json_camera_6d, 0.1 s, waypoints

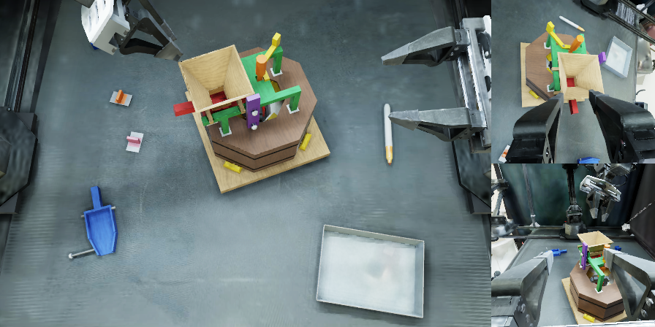R 168 -86 479, -100 2 -2, -3 -96 29, 62. L -97 -153 542, 73 29 62, 27 71 -65, 31. Camera 722, 0 -33 -94
{"right": {"position": [0.168, -0.086, 0.479], "rotation": [0.015, -0.290, -0.957, -0.026, -0.957, 0.289], "gripper": 0.062}, "left": {"position": [-0.097, -0.153, 0.542], "rotation": [0.626, -0.639, -0.447, 0.265, 0.713, -0.649], "gripper": 0.031}}

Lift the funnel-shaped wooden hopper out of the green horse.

{"right": {"position": [0.168, -0.086, 0.479], "rotation": [0.015, -0.290, -0.957, -0.026, -0.957, 0.290], "gripper": 0.062}, "left": {"position": [-0.085, -0.161, 0.557], "rotation": [0.690, -0.647, -0.325, 0.275, 0.650, -0.708], "gripper": 0.030}}
